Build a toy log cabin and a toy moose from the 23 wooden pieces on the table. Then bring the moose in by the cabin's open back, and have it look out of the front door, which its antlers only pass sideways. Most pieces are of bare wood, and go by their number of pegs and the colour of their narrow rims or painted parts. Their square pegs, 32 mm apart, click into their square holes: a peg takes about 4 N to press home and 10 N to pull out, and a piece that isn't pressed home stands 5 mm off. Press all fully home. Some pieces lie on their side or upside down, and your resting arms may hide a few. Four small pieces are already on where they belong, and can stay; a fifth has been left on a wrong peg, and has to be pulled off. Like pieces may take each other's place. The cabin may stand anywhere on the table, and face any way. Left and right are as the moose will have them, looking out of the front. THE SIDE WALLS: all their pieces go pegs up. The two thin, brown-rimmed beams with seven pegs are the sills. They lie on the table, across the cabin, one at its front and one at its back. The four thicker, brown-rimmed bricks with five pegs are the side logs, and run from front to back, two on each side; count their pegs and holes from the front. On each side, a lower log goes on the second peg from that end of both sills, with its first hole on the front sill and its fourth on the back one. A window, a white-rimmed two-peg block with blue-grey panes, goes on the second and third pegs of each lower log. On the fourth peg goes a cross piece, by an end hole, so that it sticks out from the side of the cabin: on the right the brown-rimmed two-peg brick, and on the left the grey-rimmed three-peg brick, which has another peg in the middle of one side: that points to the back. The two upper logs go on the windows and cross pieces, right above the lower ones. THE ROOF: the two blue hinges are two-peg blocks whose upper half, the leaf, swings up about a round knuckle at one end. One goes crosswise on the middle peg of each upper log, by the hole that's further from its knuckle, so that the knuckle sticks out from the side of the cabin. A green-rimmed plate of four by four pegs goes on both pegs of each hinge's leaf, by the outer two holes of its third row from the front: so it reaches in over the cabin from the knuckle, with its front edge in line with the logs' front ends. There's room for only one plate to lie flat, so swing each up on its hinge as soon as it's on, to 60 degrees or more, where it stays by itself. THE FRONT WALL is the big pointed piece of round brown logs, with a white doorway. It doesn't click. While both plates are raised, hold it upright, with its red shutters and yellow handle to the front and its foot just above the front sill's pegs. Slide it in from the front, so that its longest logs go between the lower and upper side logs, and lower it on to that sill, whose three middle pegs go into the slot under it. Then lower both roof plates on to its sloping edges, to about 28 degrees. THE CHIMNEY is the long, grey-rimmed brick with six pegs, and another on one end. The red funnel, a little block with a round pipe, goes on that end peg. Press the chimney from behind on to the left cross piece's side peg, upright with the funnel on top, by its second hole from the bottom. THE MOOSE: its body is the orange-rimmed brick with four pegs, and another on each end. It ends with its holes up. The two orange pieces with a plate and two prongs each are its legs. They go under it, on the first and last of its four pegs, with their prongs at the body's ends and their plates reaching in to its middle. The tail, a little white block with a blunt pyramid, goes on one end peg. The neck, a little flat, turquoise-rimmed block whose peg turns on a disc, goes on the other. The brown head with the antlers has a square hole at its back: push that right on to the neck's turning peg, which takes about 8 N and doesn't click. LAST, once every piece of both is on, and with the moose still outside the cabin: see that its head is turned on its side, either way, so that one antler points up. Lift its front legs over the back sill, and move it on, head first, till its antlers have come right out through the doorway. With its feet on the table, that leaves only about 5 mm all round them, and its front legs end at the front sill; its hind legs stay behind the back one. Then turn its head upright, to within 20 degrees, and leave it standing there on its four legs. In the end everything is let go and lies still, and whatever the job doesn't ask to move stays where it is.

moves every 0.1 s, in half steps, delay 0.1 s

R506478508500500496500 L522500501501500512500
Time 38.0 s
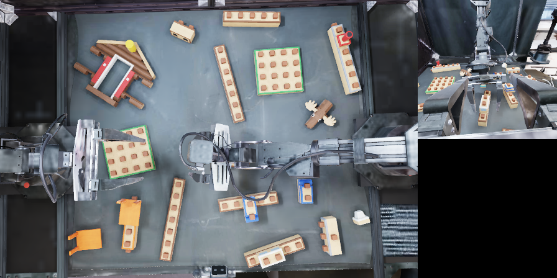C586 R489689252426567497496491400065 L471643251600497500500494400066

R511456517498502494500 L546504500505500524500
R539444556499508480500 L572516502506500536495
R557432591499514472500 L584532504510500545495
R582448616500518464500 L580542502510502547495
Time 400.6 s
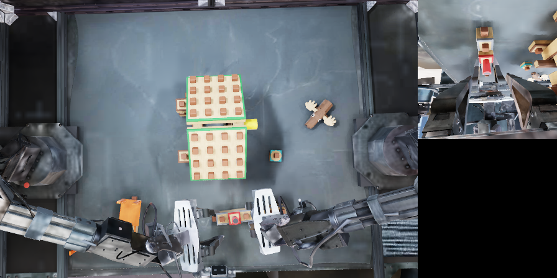C586 R528707213479598497488500599031 L509685213558581507487500599053

R504502502
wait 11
L510514501
L518528505
L524540505
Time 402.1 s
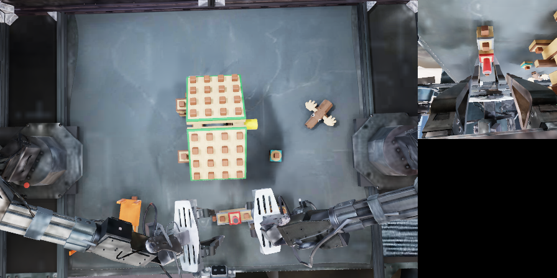C586 R528707213479598497488500599031 L510686213558581507487500599053

L528540503
L530536502
L532536502
L530534502
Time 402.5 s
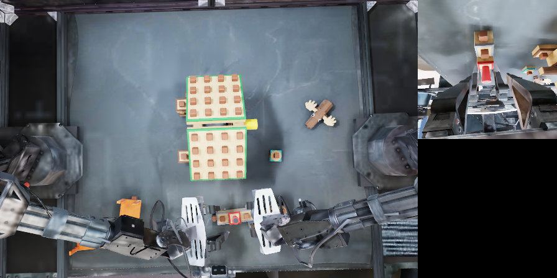C586 R528707213479598497488500599031 L513693214558581507487500599053

L528532501
L524524499
L518522497
L518518497
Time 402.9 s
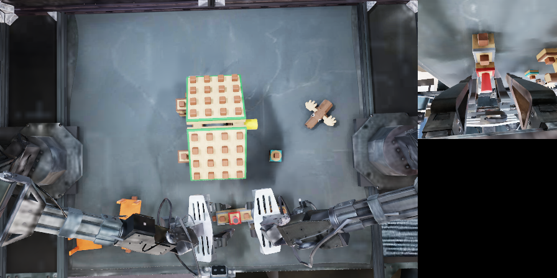C586 R528707213479598497488500599031 L516697214558581508487500599053

L518518499
L516518499
L514516501
L510514497
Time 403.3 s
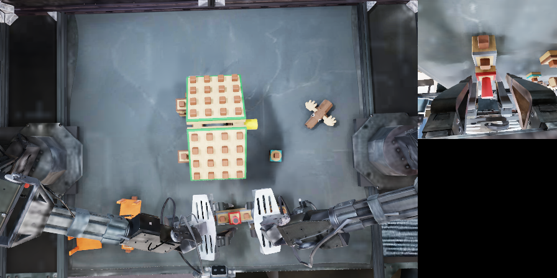C586 R528707213479598497488500599031 L518699214558581507487500599053

L508510492
L506506494
L506506494
L506504492
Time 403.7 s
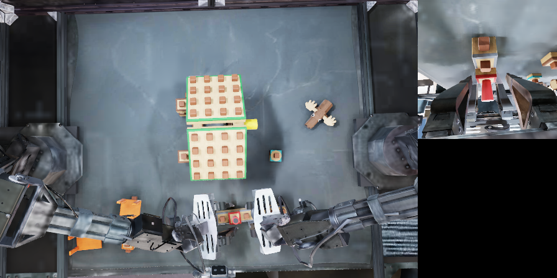C586 R528707213479598497488500599031 L518700214558581508487500599053

L504506494
L504504494
L502502494
L502500494
hold
